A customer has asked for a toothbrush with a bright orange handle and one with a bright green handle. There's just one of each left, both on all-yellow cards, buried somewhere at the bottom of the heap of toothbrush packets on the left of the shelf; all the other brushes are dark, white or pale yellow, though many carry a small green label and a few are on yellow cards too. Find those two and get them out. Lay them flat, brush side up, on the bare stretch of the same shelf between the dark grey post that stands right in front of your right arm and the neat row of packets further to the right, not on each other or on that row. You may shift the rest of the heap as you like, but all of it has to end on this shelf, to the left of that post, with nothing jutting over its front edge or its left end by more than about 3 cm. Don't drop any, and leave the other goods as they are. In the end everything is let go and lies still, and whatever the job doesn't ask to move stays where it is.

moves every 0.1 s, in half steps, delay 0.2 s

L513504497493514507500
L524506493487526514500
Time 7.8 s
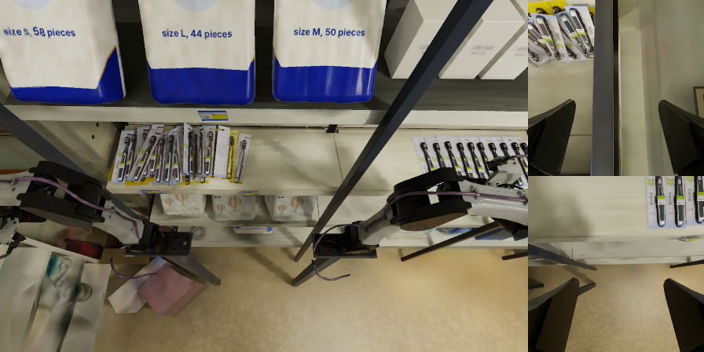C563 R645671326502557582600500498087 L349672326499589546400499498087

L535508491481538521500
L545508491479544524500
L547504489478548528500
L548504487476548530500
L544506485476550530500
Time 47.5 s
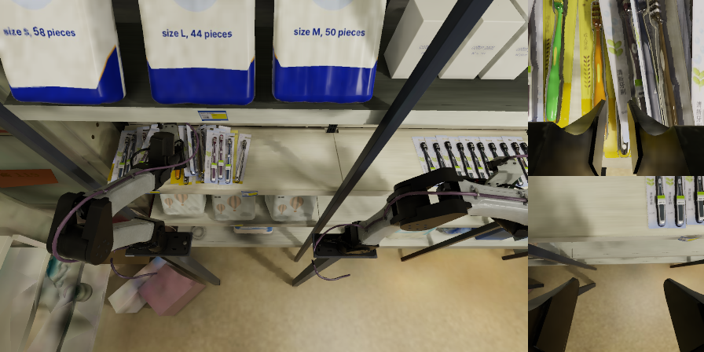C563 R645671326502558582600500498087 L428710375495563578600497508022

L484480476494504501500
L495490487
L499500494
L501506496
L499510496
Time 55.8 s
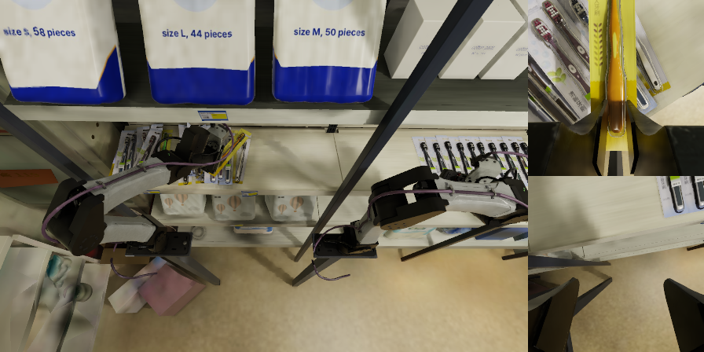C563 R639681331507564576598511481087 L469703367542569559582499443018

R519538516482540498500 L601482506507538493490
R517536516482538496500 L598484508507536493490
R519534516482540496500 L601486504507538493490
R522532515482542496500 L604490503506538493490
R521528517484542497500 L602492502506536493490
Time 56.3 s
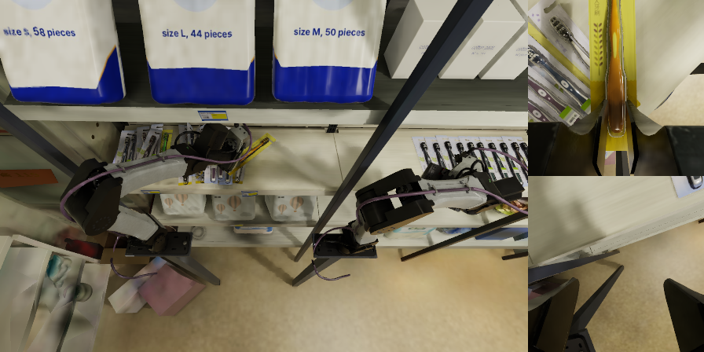C563 R636690336513573567592516465087 L485703367554569548568499427018

R517526518486542497500 L604496501506536493490
R515522517486542497500 L604500499504534493490
R513518517486542497500 L606502499504534493490
R511514518488542498493 L607504497504532493490
R507512518490542500493 L605508497504532493490
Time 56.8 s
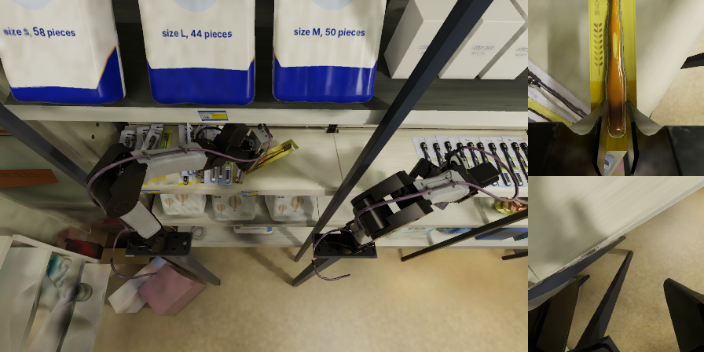C563 R632698340518581556583518447087 L502704367563569536551498414018

R502514519490542500495 L607510495504532493490
R512508513493534496500 L578506496504524493490
R510506512494532499493 L579510494504522493490
R505506515494534501493 L585512493503522495490
R496510522493534505495 L603518495501526494490
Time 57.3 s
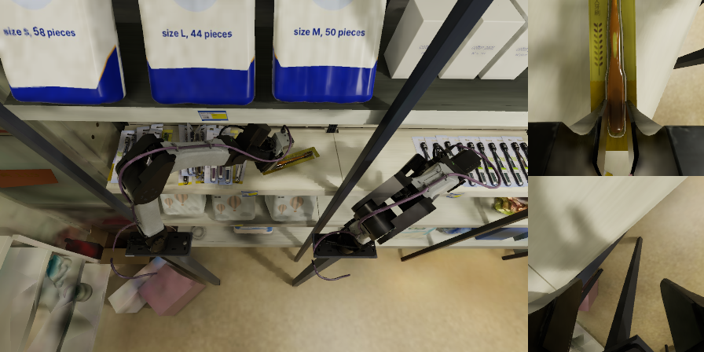C563 R628701344520587546571519432079 L518707366569568526537498407018

R499508516495528503500 L583516493501522494490
R497510514495530505492 L578520489501522496490
R491508513492532509493 L580524488500524498490
R482510519491534513495 L597528487498526498490
R487508512492528511500 L573530480498522500490
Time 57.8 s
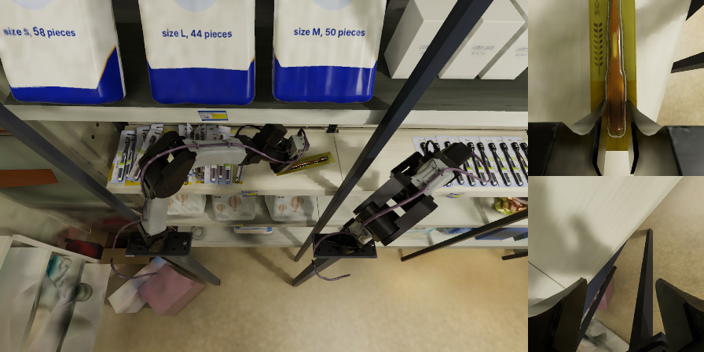C563 R624702347520589541560522423068 L533710367572566519526499403018

R489504514492530511493 L568536477495522503490
R486500518492532511493 L570538478495524503490
R481500523491534513495 L585540483496526501490
R476498528493538515492 L585548475495528503490
R474498529492542517493 L583554472495526505490
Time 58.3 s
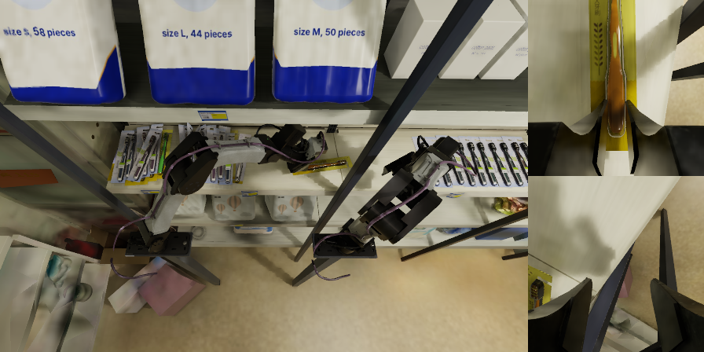C563 R617705351514592536546526415059 L549713367576564511514500401018

R479498524491538513500 L565550470494522507490
R474500527491540516492 L559556473493516507490
R469500530490544518492 L554562474492512509490
R460502537489548522488 L539554479493508507490
R455504538489550526493 L515548475493508507490
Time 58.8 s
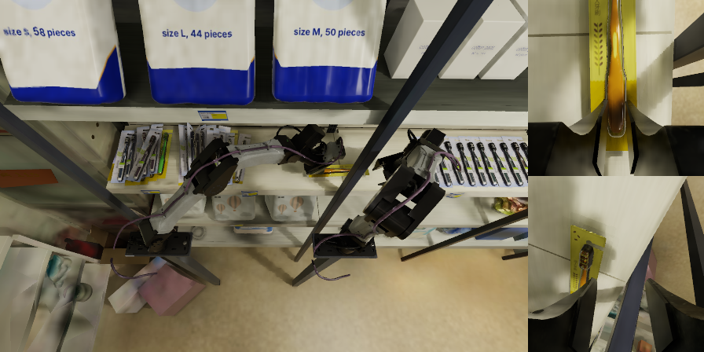C563 R608706356506595530525528407047 L565718367577564503503501400018

R476508530492540517495 L499536475492506509490
R494512521494528507500 L500526480495506505490
R505514517498518502500 L502524482495504505526
R507520516500510498500 L504524482495504503526
R509524516501506496500 L489498483495504503522
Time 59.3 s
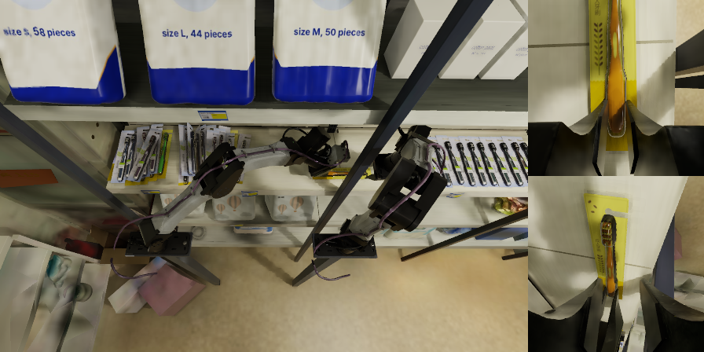C563 R601709360498597524502524403038 L568722366576565501502500400019

R507524514 L477476483495504503500
R507526514 L469462481495504503500
R508522512 L473456480496506501500
R510520512 L480442486498506498500
R508518512 L480444490
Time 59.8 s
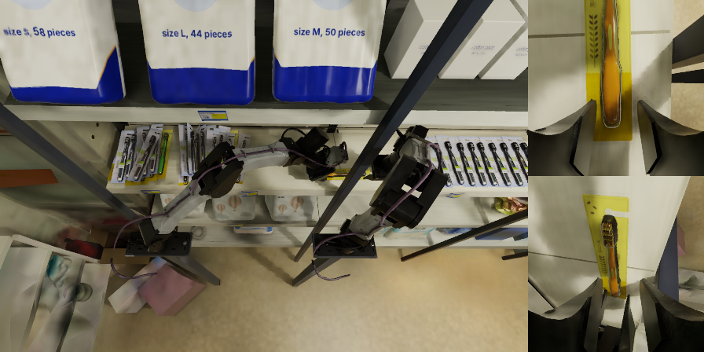C563 R600711361498597523499523403038 L566722364574567500501498400043

R508518510 L474456489
R507518507 L473466490
R509518508 L475470491
R509518508 L477474491
R508516510 L478474489
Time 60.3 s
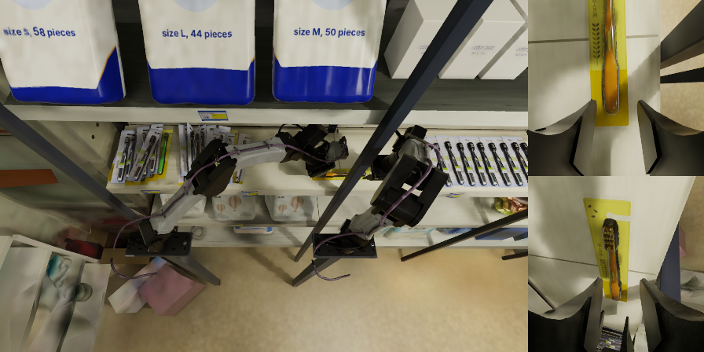C563 R600712361498597523499523403038 L564713364576565500500500400043

R507516507 L478472489
R507516507 L478470489
R507516507 L482474490
R507514507 L486480491
R507512507 L487486491
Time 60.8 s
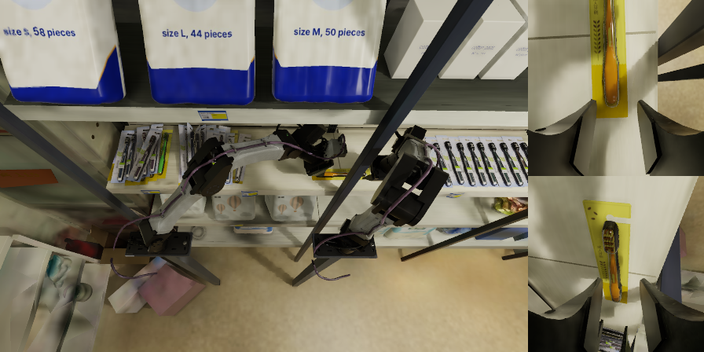C563 R600713362498597523499523403038 L562711364575566500500499400043

R507512507 L488488489
R507512506 L487488491
R507512506 L487488491
R507512506 L487488491
R507512506 L489486492
R507512506 L489486492
R507512506 L489486492
R507512506 L489486492
R507510506 L489486492
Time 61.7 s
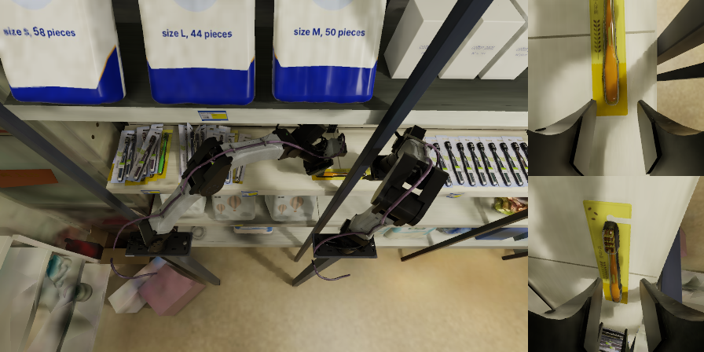C563 R600713362498597524499523403038 L561710364575566500500499400043

R507508504 L491488492
R508504502 L491490492
R506504499 L491492492
R504502499 L491492492
R504502499 L491490492
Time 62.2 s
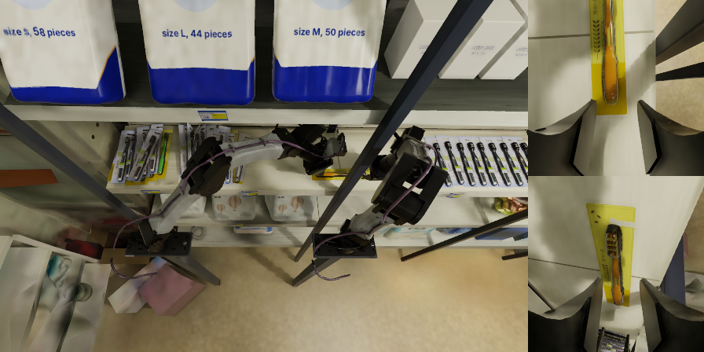C563 R600714363498597524499524403038 L561709364575566499500499400043

R504502499 L491490494
R504502499 L493490494
R504502499 L493490494
R504502499 L493490494
R504502499 L493490494
R504502499 L493490494
L493492494
L495494495
L496498497
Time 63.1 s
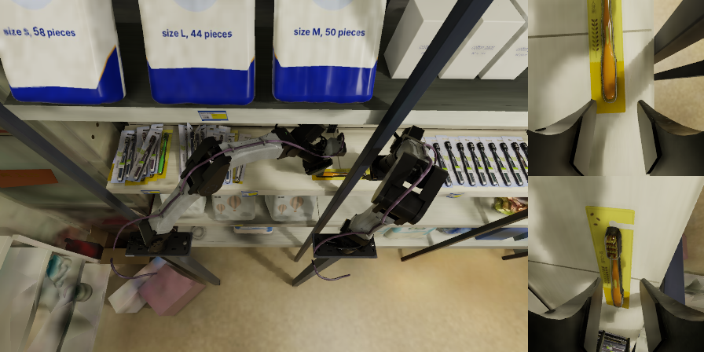C563 R601715363499597524499524403038 L561709363575566498499498400043

hold
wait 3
R502510509500498500500 L469496500500490502500
R507518518 L440492504500482502500
R507518518500496500500 L447488508500482498500
R506512520 L454472525506474491500
